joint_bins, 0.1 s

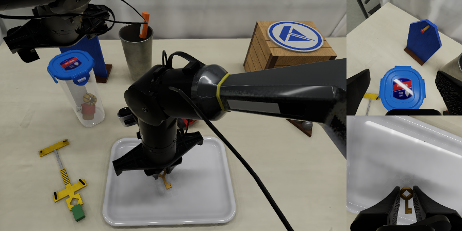R joints 53 120 -84 -1 58 32, 236 29 43, 0 0 -100, 37 -93 0, 19. L joints -31 102 -80 43 63 -85, 410 219 217, 52 41 -75, 62 -78 1, 99. Camera 20 10 484, 63 -1 -78, 1 -100 2

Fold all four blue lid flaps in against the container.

128 127 126 129 131 127 21 126 121 135 129 126 137 255
